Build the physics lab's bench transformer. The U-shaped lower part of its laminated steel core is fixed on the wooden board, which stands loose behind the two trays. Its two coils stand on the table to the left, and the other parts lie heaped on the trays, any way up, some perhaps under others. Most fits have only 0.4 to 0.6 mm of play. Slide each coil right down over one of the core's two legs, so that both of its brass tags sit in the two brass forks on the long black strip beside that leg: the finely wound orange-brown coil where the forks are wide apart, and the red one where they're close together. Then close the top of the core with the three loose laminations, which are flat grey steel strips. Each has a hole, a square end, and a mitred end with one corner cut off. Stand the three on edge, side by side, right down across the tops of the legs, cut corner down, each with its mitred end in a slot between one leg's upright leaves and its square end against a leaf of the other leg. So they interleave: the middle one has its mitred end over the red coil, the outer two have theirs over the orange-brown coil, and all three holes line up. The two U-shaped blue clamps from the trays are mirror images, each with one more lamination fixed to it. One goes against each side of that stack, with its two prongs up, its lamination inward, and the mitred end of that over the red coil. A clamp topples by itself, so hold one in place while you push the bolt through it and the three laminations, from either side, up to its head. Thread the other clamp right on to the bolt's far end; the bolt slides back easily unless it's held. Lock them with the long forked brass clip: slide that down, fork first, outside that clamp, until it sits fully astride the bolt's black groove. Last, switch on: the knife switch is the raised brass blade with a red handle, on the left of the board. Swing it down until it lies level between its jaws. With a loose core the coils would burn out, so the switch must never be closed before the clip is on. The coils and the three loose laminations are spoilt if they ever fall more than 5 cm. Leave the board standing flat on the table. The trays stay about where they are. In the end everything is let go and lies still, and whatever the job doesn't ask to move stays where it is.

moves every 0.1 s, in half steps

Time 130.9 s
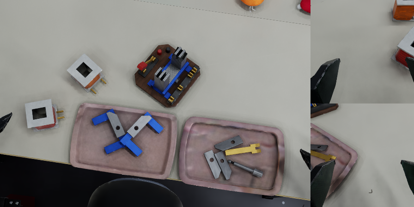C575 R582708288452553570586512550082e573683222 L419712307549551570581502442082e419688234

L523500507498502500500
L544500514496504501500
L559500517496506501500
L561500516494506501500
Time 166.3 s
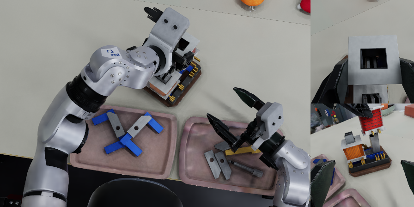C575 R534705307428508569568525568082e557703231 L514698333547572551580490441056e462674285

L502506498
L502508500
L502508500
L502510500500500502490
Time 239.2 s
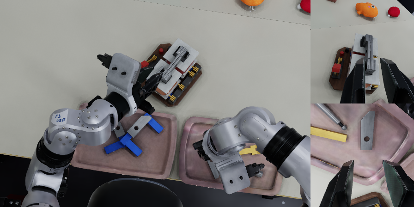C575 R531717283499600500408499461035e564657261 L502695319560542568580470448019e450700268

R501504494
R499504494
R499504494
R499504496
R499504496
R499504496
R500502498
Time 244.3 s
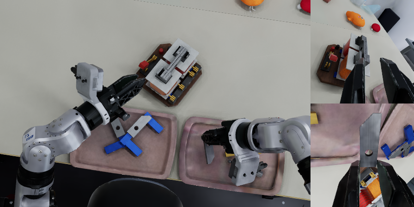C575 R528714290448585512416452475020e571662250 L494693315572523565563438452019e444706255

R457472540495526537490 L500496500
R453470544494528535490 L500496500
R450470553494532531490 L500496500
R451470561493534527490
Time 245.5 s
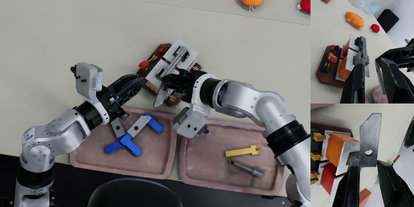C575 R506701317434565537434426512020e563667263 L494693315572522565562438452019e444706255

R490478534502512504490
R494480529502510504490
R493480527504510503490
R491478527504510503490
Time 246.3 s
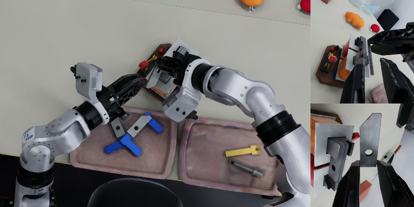C575 R504698324436564543436425517020e559667266 L494693315572522565562438452019e444706255

R493482521504506503490
R496482517504506503490
R498484512
R499486508
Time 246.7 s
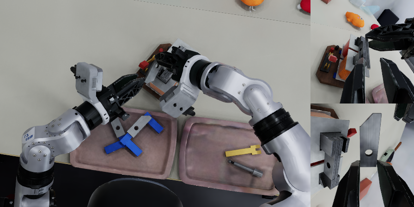C575 R503697326438563546437425518020e558667267 L494693315572522565562438452019e444706255

R499488506
R497488504
R497488504
R499490504
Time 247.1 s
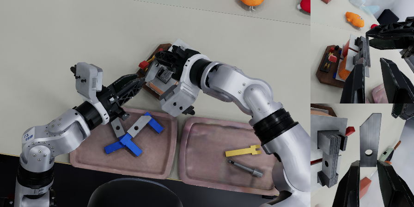C575 R503696326437562547437424518020e558667267 L494693315572522565562438452019e444706255

R498492502
R498496500
hold
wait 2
L507504511498500498500
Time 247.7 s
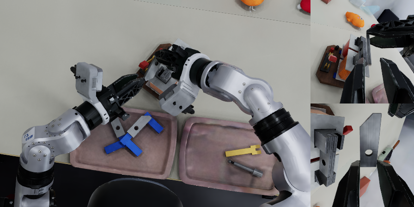C575 R503695326437562547438424517020e558667267 L494693315573522565562438452019e444706255

L515506520
L519512524494500499500
L514514514494502499500
L513512510
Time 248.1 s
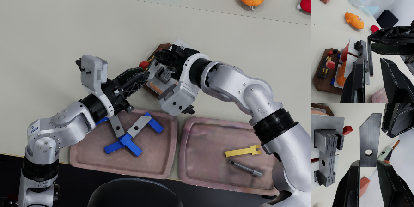C575 R503695326437562547438424517020e558667267 L497693318573522565561436453019e446705258

L513510510
L515508510
L513510508
L513508508
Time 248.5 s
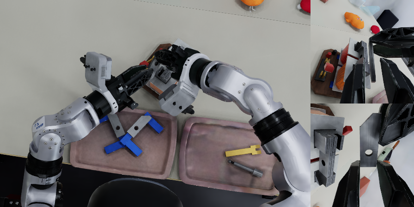C575 R503695326437562547438424517020e558667267 L498694320573522565561436453019e447705259

L513508508
L511506505
L506506503
L506502501500500502481
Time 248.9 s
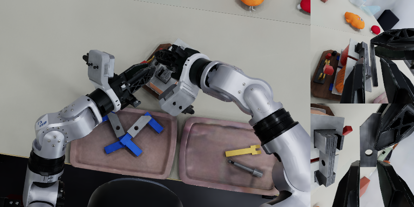C575 R503695326437562547438424517020e558667267 L499695321573522565561436453013e448705260

L506502499500500500481
L504504499500500500493
L504504499
L502502498
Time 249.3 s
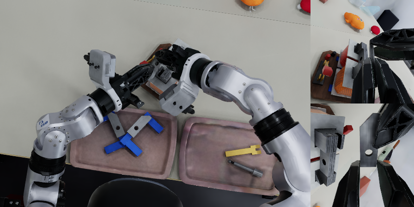C575 R503695327437562547438424517020e558667267 L500695321573522565561436453005e448705260

L502504498
hold
hold
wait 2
R498498500500498500514
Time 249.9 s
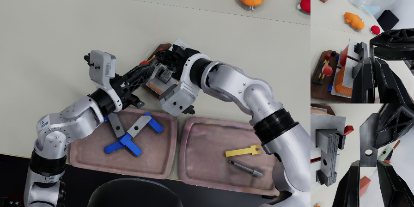C575 R503695326437562547438424518020e558667267 L500695321573522565561436453005e448705259

R498498500500498500509
R500498500500500500506
R504500501
R504500501
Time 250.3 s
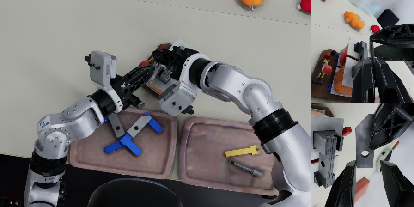C575 R502695326437562547438423517029e558667267 L500695321573522565561436453005e448705259

hold
R511492494
R521482487
R520478483502498500500
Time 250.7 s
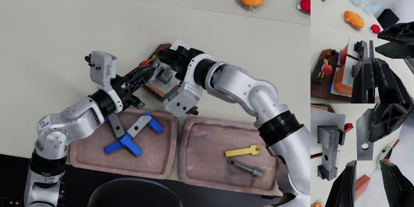C575 R505693325437562548438423517028e559666266 L500695321573522564561436453005e448705259

R514482482502494502500
R506488487504492503500 L500492500505498509496
R505492491505492505500 L502488498511498519496
R505496493504494503505 L507486495516500528496
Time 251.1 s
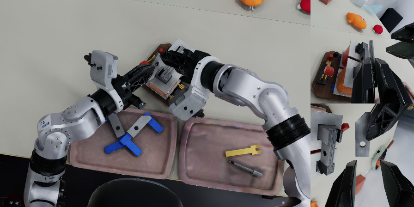C575 R506690323434558547440421512029e562665264 L500694321571525566565442451005e448704261

R511500494506494499505 L511488494516500532496
R514502496506494497505 L510494499514500530496
R513504494506494497500 L506498501512500527496
R518506496503496496505 L506504503512498527496
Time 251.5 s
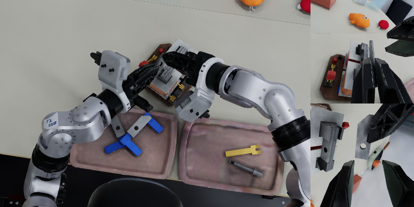C575 R508689323432557546439421507035e563664263 L502693320567531568573458447005e449702265

R518506496503496496500 L509504505514498528496
R518508496503494494500 L511506509515500534496
R520508497503496494500 L511510511515500540496
R522510499503496492500 L510516515516500542496
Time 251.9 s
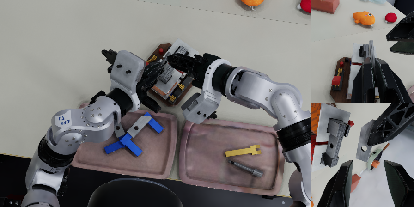C575 R510689322432558546437423503038e563664262 L505693321561537570579479443005e450699269

R522508499503496490500 L508522517514500543496
R524510501503496490506 L507522519512500543496
R524512501501496490506 L507524519512500543496
R526516501500498488500 L504524518509500539496
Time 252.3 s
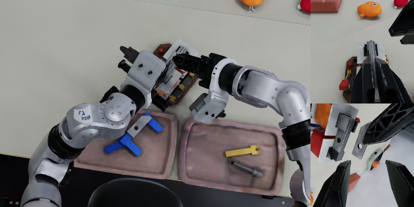C575 R514690322434560545433426500043e563663262 L508697323552546572580503440005e453695274

R526518501500498486500 L504520516508498533496
R527522503498498486500 L500512512505498522496
R527524505498500486500 L497504508503498510496
R523524505496500488500 L493498507
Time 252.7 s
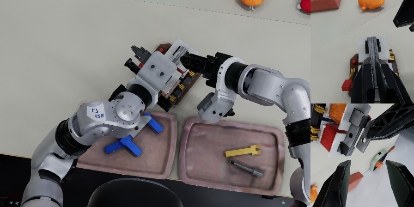C575 R518692323437564545428430499043e563662263 L508699324547550572578513439005e454693275

R521522503496500488500 L495494509
R521520503497500490500 L495494507
R518520502497500490500 L495494507
R518520502497498490500 L497494506
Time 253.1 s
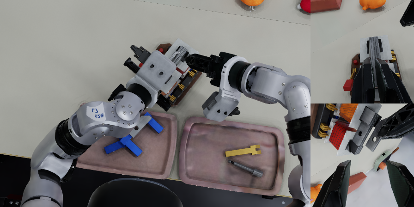C575 R520694323440567544425433499043e562662263 L508699325547550573579514440005e454693276

R514516500497500492500 L499494504
R510514501497500494500 L499496504e493492505
R506510499 Le490494503
R506510499
